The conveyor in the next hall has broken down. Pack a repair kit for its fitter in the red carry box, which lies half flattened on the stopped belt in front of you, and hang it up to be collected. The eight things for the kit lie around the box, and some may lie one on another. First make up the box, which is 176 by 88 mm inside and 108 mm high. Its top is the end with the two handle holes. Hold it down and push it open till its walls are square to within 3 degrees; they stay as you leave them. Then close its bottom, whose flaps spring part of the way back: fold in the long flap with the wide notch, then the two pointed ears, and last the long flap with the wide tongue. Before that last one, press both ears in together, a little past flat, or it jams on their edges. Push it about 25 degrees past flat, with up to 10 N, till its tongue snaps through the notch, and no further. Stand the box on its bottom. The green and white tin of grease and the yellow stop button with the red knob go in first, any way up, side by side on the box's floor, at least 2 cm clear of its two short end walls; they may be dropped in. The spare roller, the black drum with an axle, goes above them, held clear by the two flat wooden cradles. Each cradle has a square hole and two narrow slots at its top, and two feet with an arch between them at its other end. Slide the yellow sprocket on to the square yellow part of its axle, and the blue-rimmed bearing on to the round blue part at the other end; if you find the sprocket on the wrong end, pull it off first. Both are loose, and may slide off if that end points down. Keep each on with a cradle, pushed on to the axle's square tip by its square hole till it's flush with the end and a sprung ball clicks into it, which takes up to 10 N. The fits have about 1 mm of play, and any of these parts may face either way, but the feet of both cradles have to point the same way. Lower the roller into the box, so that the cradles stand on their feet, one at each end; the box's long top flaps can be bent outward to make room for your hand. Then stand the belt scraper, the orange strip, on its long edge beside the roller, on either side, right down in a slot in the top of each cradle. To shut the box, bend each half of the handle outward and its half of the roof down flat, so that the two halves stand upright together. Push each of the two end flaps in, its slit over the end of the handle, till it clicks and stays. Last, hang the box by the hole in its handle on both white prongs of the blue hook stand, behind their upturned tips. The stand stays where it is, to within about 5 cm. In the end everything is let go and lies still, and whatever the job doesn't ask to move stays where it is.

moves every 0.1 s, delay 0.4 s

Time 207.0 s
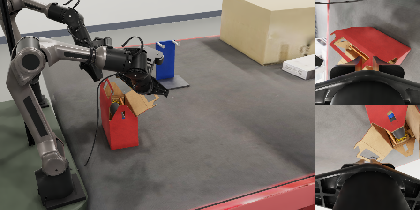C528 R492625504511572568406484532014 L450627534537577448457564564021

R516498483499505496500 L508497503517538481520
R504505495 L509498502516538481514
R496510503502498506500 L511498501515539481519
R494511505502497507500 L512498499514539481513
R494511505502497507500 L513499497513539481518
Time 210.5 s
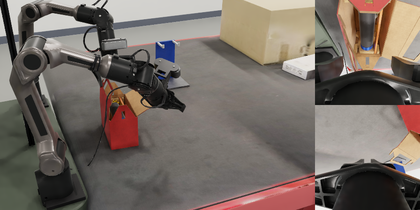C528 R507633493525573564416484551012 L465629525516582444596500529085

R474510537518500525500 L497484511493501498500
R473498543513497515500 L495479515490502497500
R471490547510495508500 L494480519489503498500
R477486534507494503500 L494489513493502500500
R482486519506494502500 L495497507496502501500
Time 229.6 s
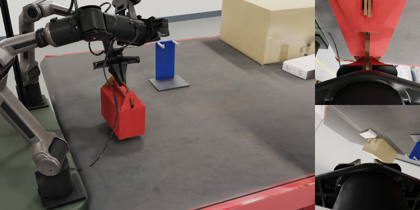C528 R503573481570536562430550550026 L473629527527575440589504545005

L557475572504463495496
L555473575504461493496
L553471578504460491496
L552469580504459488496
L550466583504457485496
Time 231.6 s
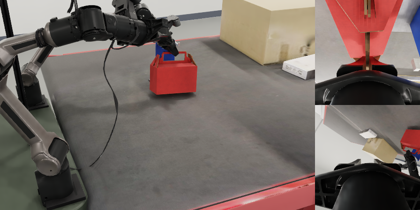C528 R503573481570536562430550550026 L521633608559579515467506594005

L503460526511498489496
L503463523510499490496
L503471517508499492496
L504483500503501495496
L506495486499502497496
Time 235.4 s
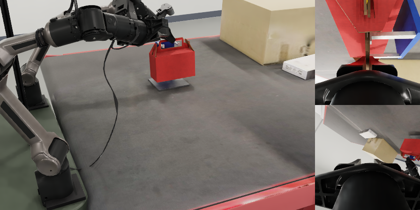C528 R503573481570536562430550550026 L519624625567571523468499595005

L501502500
L501506500
L501510500
L501513500
L501515500
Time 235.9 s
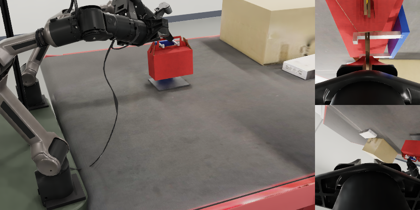C528 R503573481570536562430550550026 L517624628567571523468500595005

L501514500
L502512500
L502507500
L502504500
L501505500
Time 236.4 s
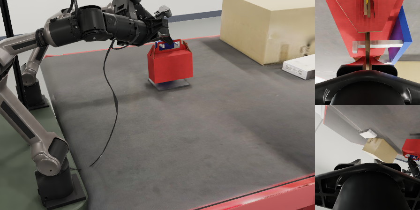C528 R503573481570536562430550550026 L517628628567571522468500595005

L500505500
L500505500
L500505500
L500505500
L500505500
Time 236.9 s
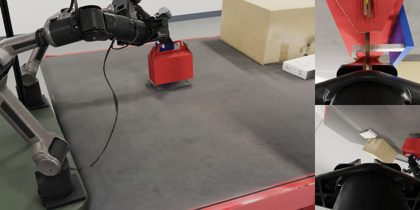C528 R503573481570536562430550550026 L517629628568570523469500595005

L500505500
L500504500
L500504500
L500504500
L500504499
L500504500
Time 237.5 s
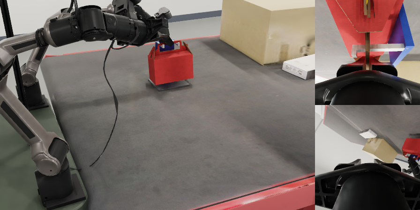C528 R503573481570536562430550550026 L517629628568570522469500595005

L500503500
L500503500
L500503500
L500503500
L500502500
L500502500
L500502500
L500502500
L500502500
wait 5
L500502500500500501524
L500501500500500501524
L499502499500500501517
L498503499
L498504499
L498504499
L498504499
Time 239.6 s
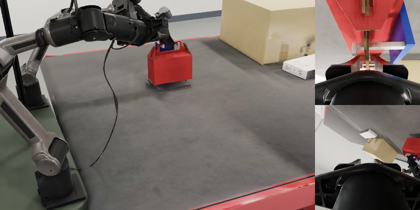C528 R503573481570536562430550550026 L518628629568569522469500595026

L494499498
L490495496
L487490495
L485485494
L481480493
L477477491
L474476490
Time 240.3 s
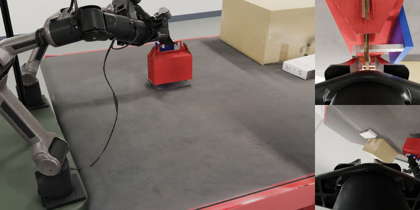C528 R503573481570536562430550550026 L516628628568570522469500595027

L473475489
L482485493
L490495496
L497503498
L498507499
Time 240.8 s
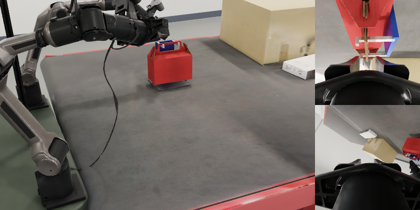C528 R503573481570536562430550550026 L508619626568569523469500595027

L499506499
L499506499
L499504499
L500504499
L500502499
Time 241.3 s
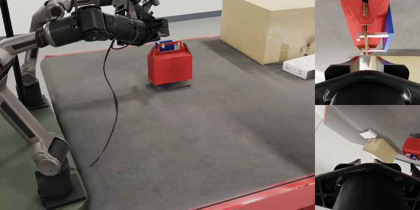C528 R503573481570536562430550550026 L505614625569569523469500595027

L501502499
L501502499
hold
hold
hold
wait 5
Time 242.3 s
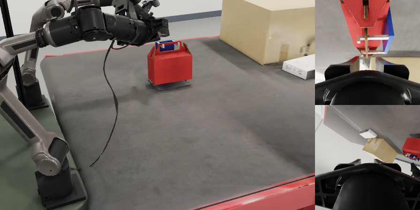C528 R503573481570536562430550550026 L505615625568570523468500595027

hold
hold
hold
hold
hold
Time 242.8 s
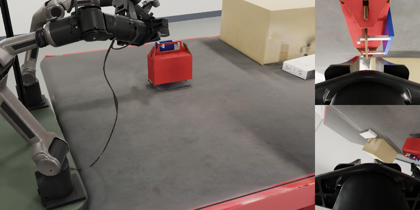C528 R503573481570536562430550550026 L505616625568570523468500595027

hold
hold
hold
hold
hold
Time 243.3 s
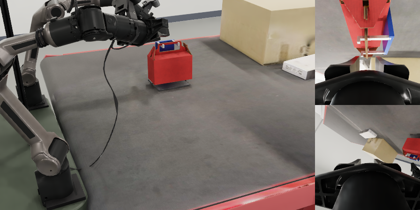C528 R503573481570536562430550550026 L505616625568570523468500595027

done
